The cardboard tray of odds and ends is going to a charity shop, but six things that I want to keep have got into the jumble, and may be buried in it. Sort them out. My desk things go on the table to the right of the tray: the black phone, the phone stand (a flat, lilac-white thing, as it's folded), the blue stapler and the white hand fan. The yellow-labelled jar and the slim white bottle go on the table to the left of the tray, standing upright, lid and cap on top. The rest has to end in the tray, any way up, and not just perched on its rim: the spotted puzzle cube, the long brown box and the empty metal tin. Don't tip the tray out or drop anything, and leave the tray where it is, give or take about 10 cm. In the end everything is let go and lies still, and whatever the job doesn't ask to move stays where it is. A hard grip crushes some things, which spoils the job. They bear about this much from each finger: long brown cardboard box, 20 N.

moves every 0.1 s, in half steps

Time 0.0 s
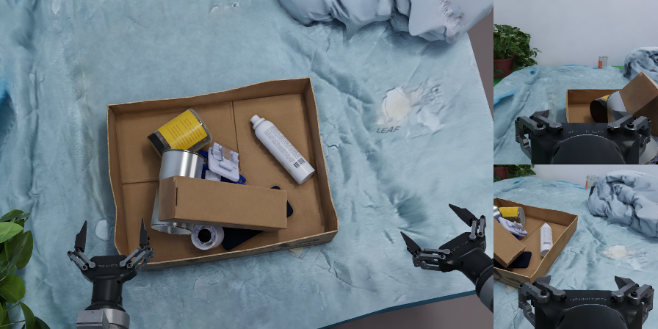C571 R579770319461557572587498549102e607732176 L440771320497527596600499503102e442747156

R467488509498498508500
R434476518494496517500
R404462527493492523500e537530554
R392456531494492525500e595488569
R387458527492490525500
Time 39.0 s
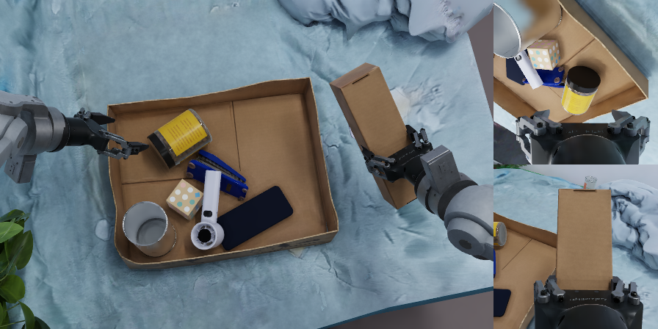C571 R560761355470564571587487548073e653684252 L447773360557577527431527567100e391663263

L511592523507542487500
L511566525506524493500
L507544522504510499500
L509520512
L511516507
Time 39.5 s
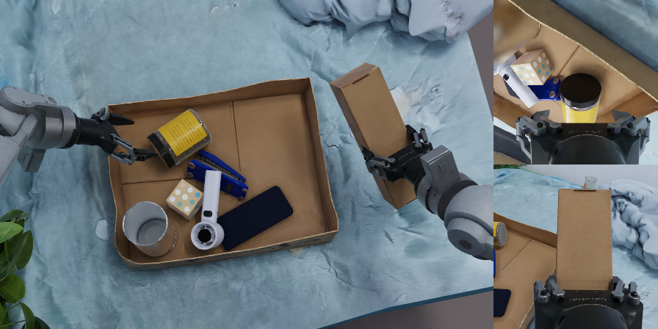C571 R560761355470564571587487548073e653684252 L451786364565574519445528579101e398676275

L505508503
hold
hold
hold
L519520506498498498500
L538542513
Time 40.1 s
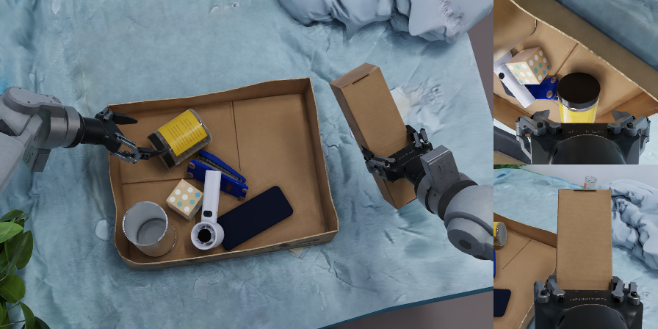C571 R560761355470564571587487548073e653684252 L454789365565573520444528578101e400678277

L549558511
L546556513
L526534510
L519524506e528506521
L518522510e530504523
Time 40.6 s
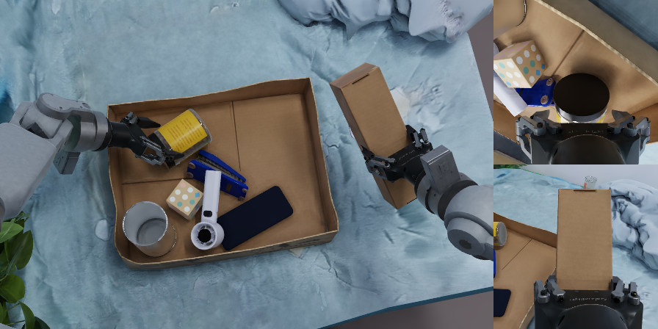C571 R560761355470564571587487548073e653684252 L463799368566573520445529578101e407685283

L516524504
L508518502
L500510500500500502460
L500504500500500500460
L498502500500500500460
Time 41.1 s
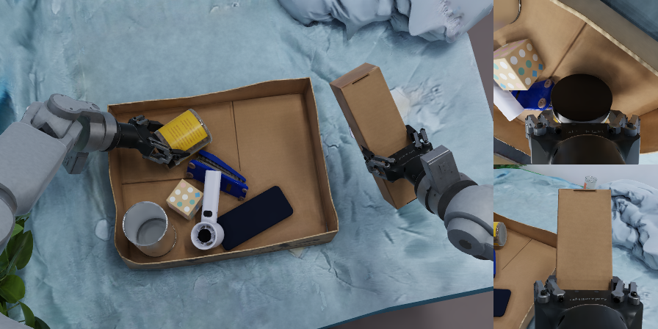C571 R560761355470564571587487548073e653684252 L465802369565573520445528578084e409686285

L498502500500500500460
L498502500500500500460
L498502500500500500460
L498488500
L498476500
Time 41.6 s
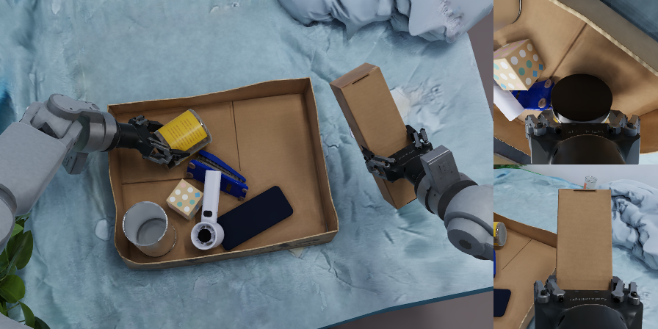C571 R560761355470564571587487548073e653684252 L465801368565573519445529578084e409685285

L498452500e498454500
L502434502e498442498
L503426503
L506426499
L502436498
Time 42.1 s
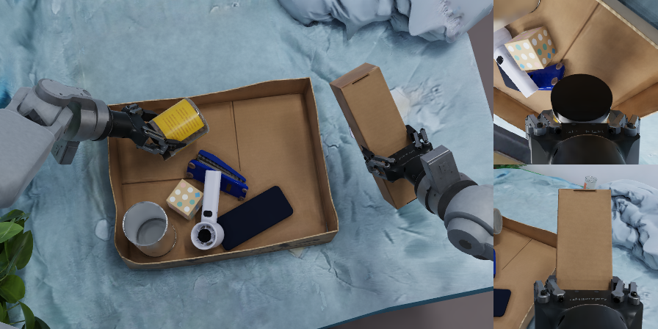C571 R560761355470564571587487548073e653684252 L464787369565574520444528578084e408673283

L504444501
L504468499
L502486500
L502496498
L502496500
L502496500
L502494500
L500496500
hold
L502496502
L502496502
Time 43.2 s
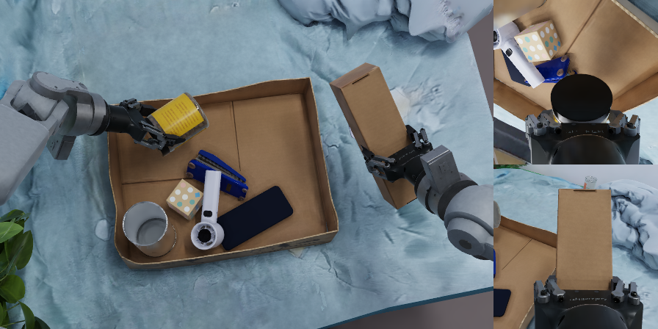C571 R560761355470564571587487548073e653684252 L465781368565573519445528578084e407669282

hold
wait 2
L471486483499516514490
L442474468500532527490
L415460468502540537490
L405458460502546544490
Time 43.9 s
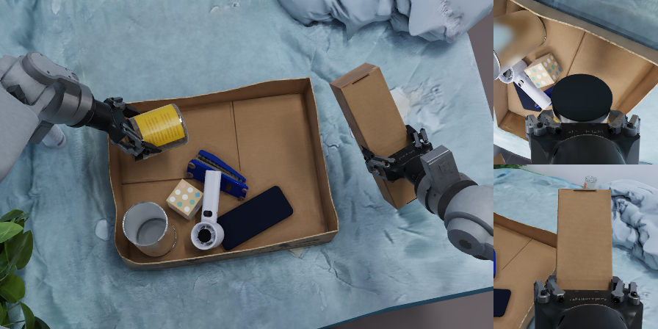C571 R560761355470564571587487548073e653684252 L453776361552585504461519590084e410660281

L402458455502548546490
L404458455500548543490
L404472455500546545490
L404480462503544548490
L407492466504540552490
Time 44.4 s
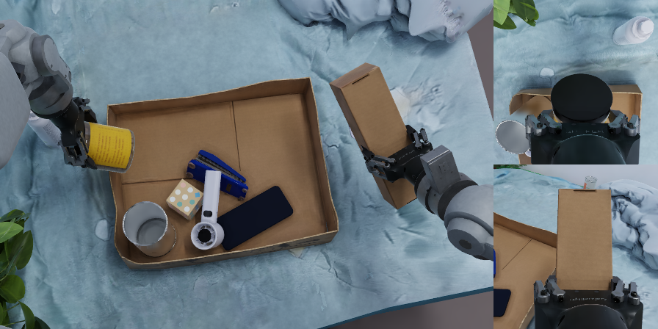C571 R560761355470564571587487548073e653684252 L428767351511599493497507600084e419643280

L411502469506538555490
L416520475508534555490
L414530480510530556490
L417546487513526558490
L419554494517524561490e532526530
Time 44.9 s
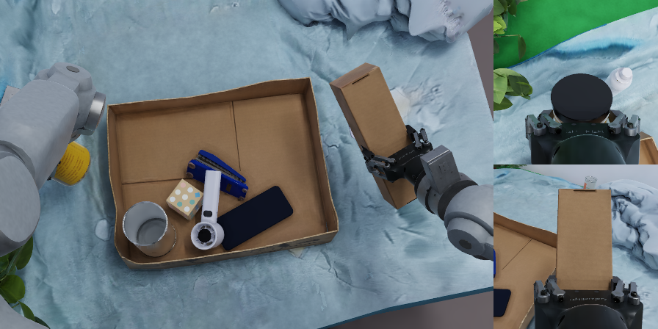C571 R560761355470564571587487548073e653684252 L405773350459590510523499597084e434636282

L423564495515522559490e517556543
L431572495516520555490
L440578501516518549490
L449588499511516542490
L467574499505508524490e501594533
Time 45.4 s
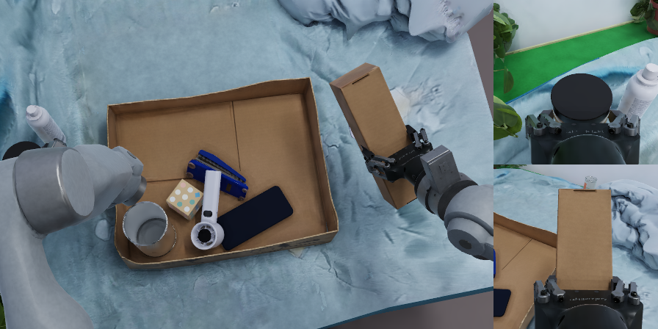C571 R560761355470564571587487548073e653684252 L390792349429564529537500593084e440656294

L489554504501504506490e488562516
L493528511
L496520507
L497510503
L495502505
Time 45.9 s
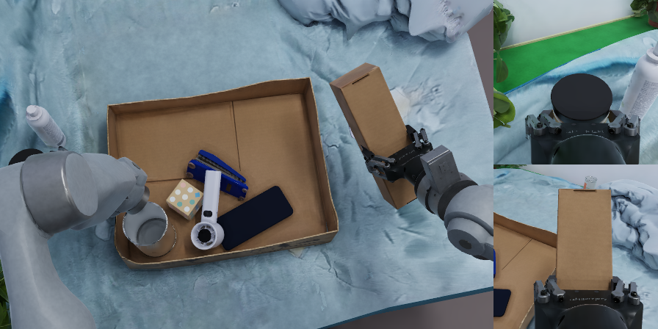C571 R560761355470564571587487548073e653684252 L389799350428563529538500593084e439664296

L495498505
L495498503
L495498503
L495498503
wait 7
R465496502501480496500 L500500500500500500519
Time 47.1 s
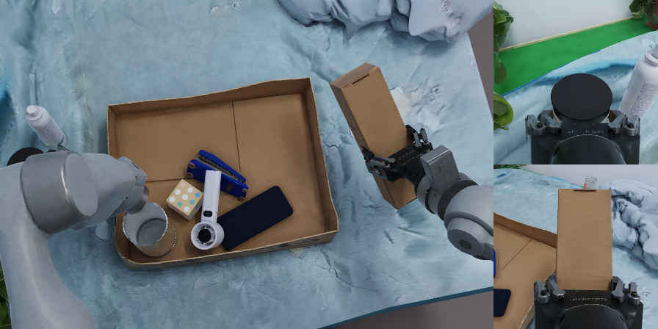C571 R559761355468564570585486551073e653686253 L389799350428562530538500592084e439664296

R430492502501458494500 L500500500500500500519
R403484511501446494500 L507470497500498500516
R396482515502440492500 L516440493498498498506
R389478518503438495500 L522418493495496487500
R393480519503440495500 L525420487491494477500
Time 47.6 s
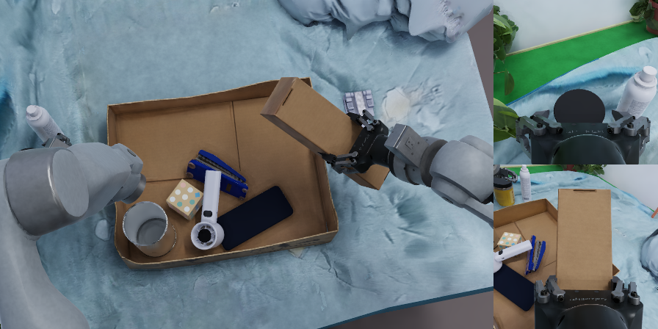C571 R533759355441567545546481587072e647698267 L391786350431567527536500593101e438653293

R391486520502440492500 L518434492494492480500
R388492524500438490500 L516456491495494485500
R388506532496444483500 L515476489494496488500e471472475
R392518541493452476500 L510482494496498491500e470482479
R412544554489472467500 L509494496497500493500
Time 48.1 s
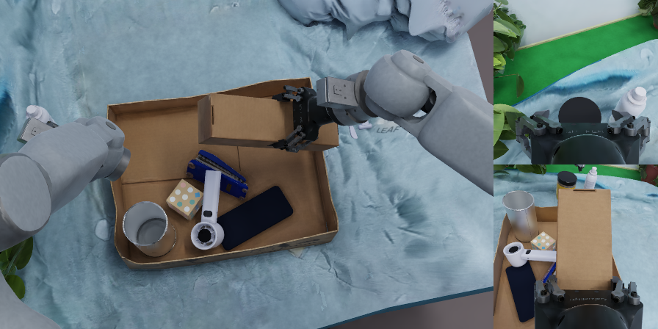C571 R506762360439579511495483598072e624705298 L393776349437575522532499595101e432641285

R438568566489490458500 L507498497
R464588568488508454500 L507504495
R482596568488520452500 L507504497
R494600552492518461500 L507504497
R516604557498514465500e385442544 L505502497
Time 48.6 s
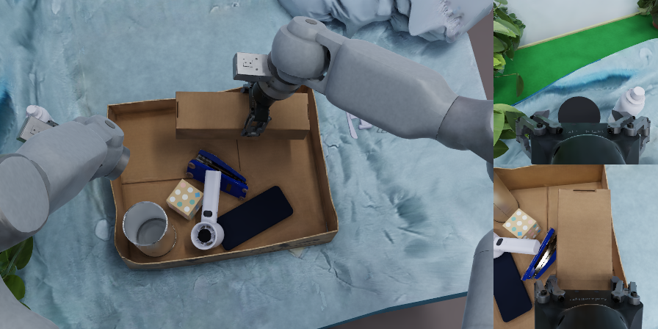C571 R497785373470595504498495600072e592692319 L393776349438575522532499595101e432640285

R518602537499508479500 L502502498
R507596516500504492500
R505580503
R501562496 Le490504498
R500538500 Le490504498
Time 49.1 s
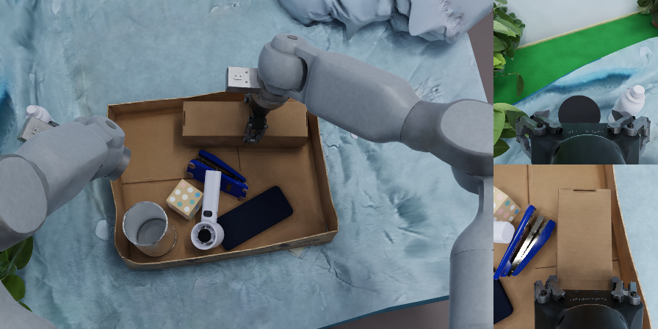C571 R498804376476597504501496600072e582697321 L394776349438575522533500595101e431640285

R500528500e489498502
R500514502e491490502
R503502503
R501496504
hold
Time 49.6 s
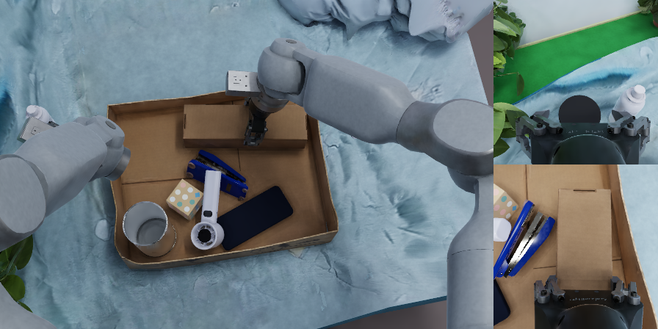C571 R498806376477597504501496600072e580697322 L393776349438575522532499595101e431641285

hold
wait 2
R500500500500500500523
R500500500500500500523
R500500500500500500517
R500500500500500500505
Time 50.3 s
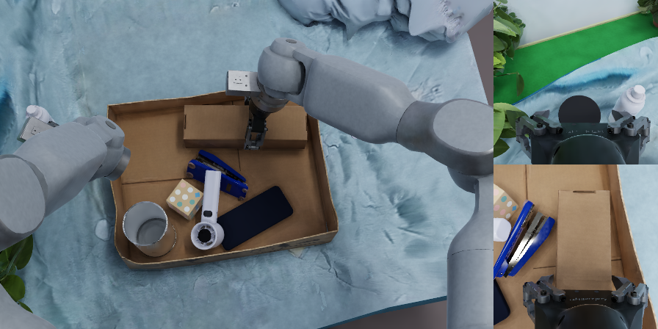C571 R498806376477597504501496600094e581697322 L393776349438575522532499595101e431641285

hold
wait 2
R507468497
R513436497
R515406495502498502500
R514394491
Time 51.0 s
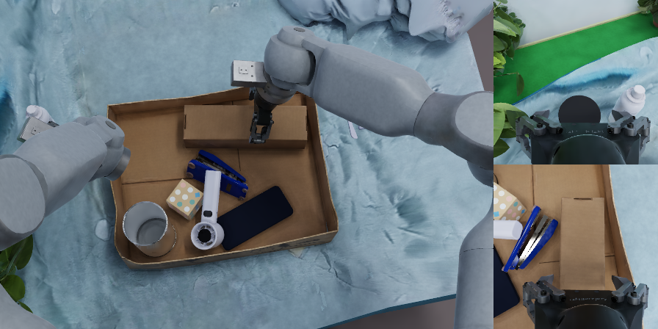C571 R501793376476597505500495600094e586690321 L393776349438575522532499595101e431641285

R498416454497480503494e530432495
R479444419497462505494e517438496
R475478396495454503490
R474492389495456503493
R470500389497458503500
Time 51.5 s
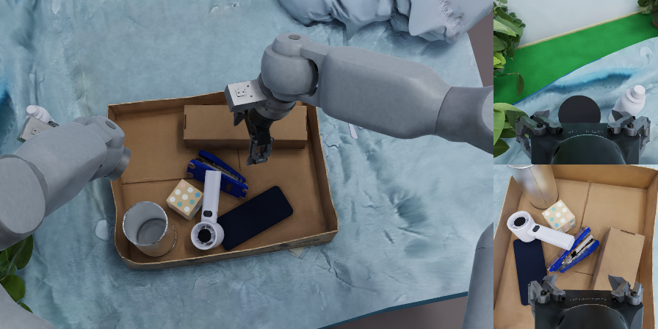C571 R496783355472596494468497595084e590679321 L393776349438575522532499595101e431641285

R469500386495460503500
R469500386495460503500
R466500388497458505500
R469504394495460503500
R473508404495464503500
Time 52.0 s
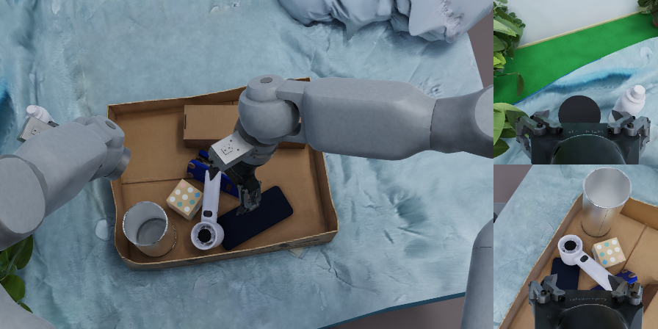C571 R488783328473594481438498578083e588678321 L393776349438575522532499595101e431641285

R478518435498478502500
R486530462498490500500
R492530482
R496524491
R498514498
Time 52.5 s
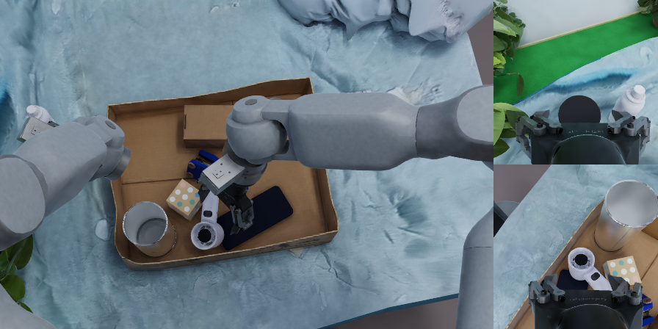C571 R485788321474594478432499573083e584680322 L393776349438575522532499595101e431641285

R500506498
hold
hold
R491526494
R484550488
R484562480
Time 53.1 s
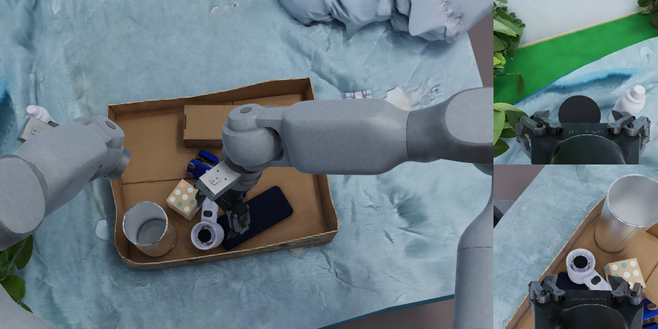C571 R482795320474594478432498573083e581684323 L393776349438575522532499595101e431641285

R486560482
R489546487
R492536490
R495524495e496526499
R497518495e500524498
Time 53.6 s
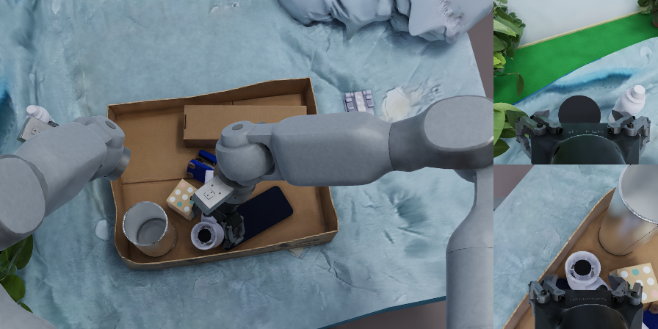C571 R480804318474594478432498573083e578691323 L393776349438575522532499595101e431641285

R497506495498502500460
R498502500500502500460
R498500500500500500460
R502502500500500500460
R502502500500500500460
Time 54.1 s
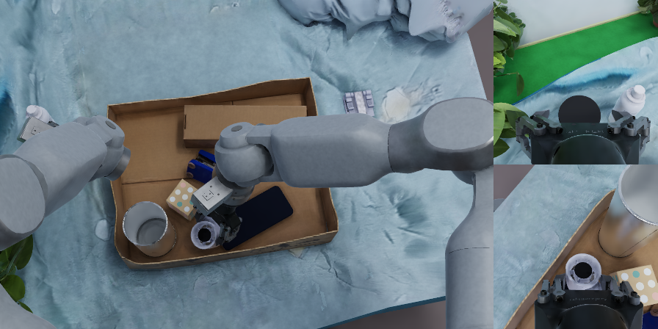C571 R480805317474594478432499573055e578692323 L393776349438575522532499595101e431641285

R502502500500500500460
R502502500500500500460
R502488500
R502476500
R500452502
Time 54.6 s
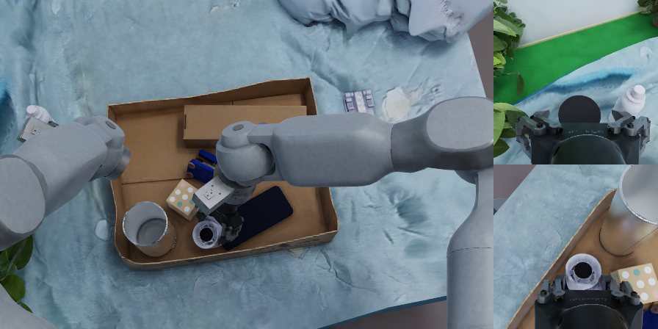C571 R481802317475594478432499573055e579690323 L393776349438575522532499595101e431641285

R494434501
R494424501
R496424501
R496434501
R496444501
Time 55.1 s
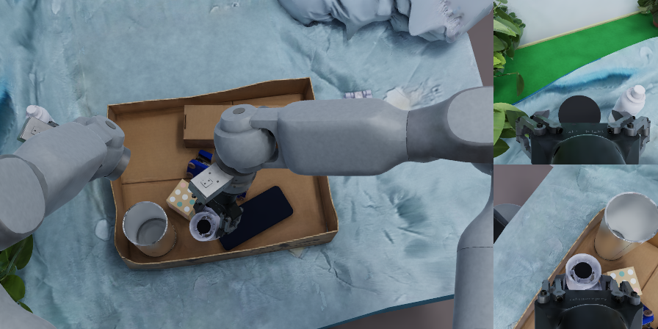C571 R480787317475594478432499573055e582682323 L393776349438575522532499595101e431641285

R496466499
R496484501
R497494497
R497494497
R498494500
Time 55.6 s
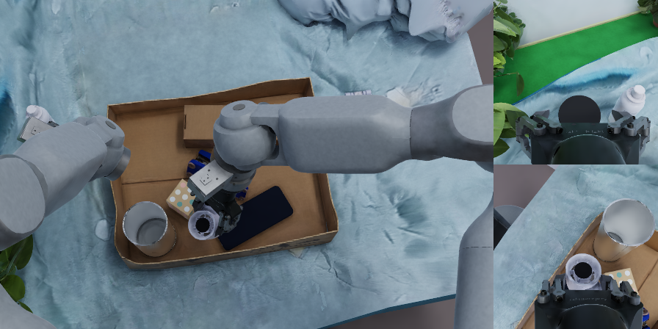C571 R480784317474594478432499573055e583680322 L393776349438575522532499595101e431641285

R498496500
hold
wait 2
R531482509502498500490
R560462516506496501490
R588452526507498504490
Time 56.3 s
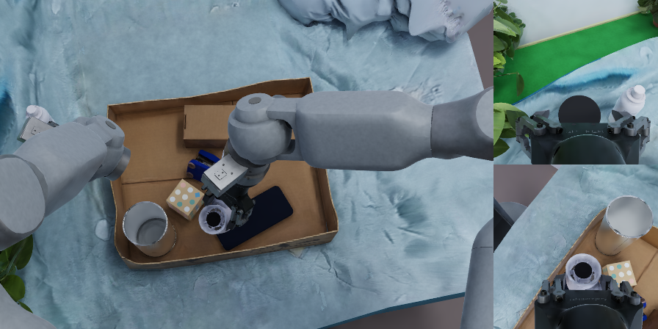C571 R487778319473594480431496572055e591677320 L393776349438575522532499595101e431641285

R601452523505498505490
R614464522498502508490
R615474518493506511490e625516436
R619486517489510514490e626534426
R616490514486512517490
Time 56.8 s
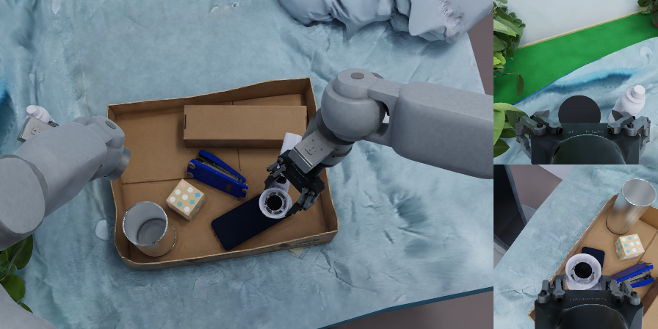C571 R516770324463590476434493575055e620677305 L393776349438575522532499595101e431641285

R618498515486514515490
R618502515484514517490
R620514513482516516490e571538422
R622522516480518514490e558538427
R612538511480518514490
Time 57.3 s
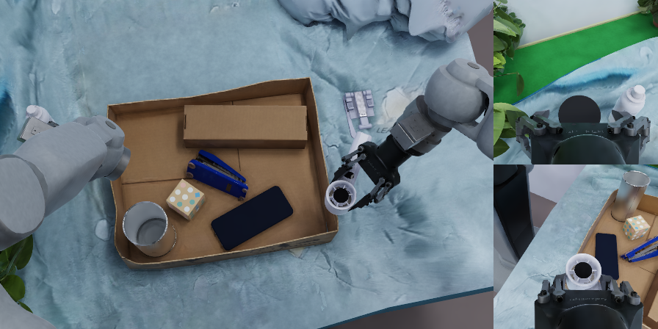C571 R544772327447579469444495583055e638684287 L393776349438575522532499595101e431641285

R606556510480518514490
R578588499482516508490
R551614491483514502490
R524616485488508499490
R517610489492506498490
